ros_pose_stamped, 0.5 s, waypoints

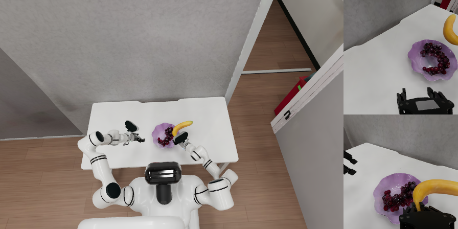R 441 -69 141, 62 36 -70, 53 -85 4, 13. L 450 195 149, 40 -31 -86, -62 -78 0, 58. Camera -126 -43 1468, 50 0 -87, -2 -100 -1
right_pose: {position: {x: 0.4409, y: -0.0686, z: 0.1408}, orientation: {x: -0.883, y: -0.261, z: -0.378, w: 0.092}}
right_gripper: {position: 0.0132}
left_pose: {position: {x: 0.4499, y: 0.1954, z: 0.1488}, orientation: {x: 0.911, y: -0.319, z: 0.247, w: 0.084}}
left_gripper: {position: 0.0583}

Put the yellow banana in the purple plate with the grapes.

right_pose: {position: {x: 0.4261, y: 0.0302, z: 0.1389}, orientation: {x: -0.842, y: -0.480, z: -0.218, w: 0.112}}
right_gripper: {position: 0.0000}
left_pose: {position: {x: 0.4497, y: 0.1955, z: 0.1487}, orientation: {x: 0.912, y: -0.318, z: 0.246, w: 0.083}}
left_gripper: {position: 0.0597}
